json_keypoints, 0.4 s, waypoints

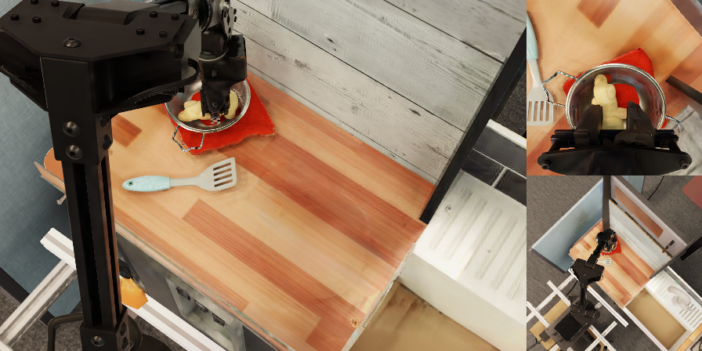R 302 155 30, 0 -1 -100, 75 66 0, 27. Camera 0 -132 660, 36 26 -89, 59 -81 0
{"arm": {"points": [302.2, 155.5, 149.7, 284.6, 139.4, 29.8, 319.8, 170.3, 29.6]}}

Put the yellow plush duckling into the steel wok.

{"arm": {"points": [302.5, 155.8, 149.7, 279.0, 134.4, 29.8, 326.1, 176.2, 29.6]}}
